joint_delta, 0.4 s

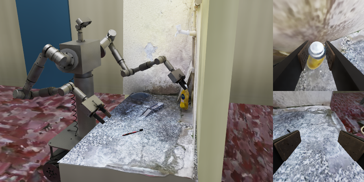R joints 61 -106 -67 -134 30 55 -9, 377 -448 179, 80 -2 -60, -2 -100 0, 78. L joints 34 114 -102 -71 8 71 -8, 750 216 206, 70 -19 -69, -26 -97 0, 30. Camera 1024 -1675 859, -32 88 -34, 94 34 0

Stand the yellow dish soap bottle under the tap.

L515498490479517508490489
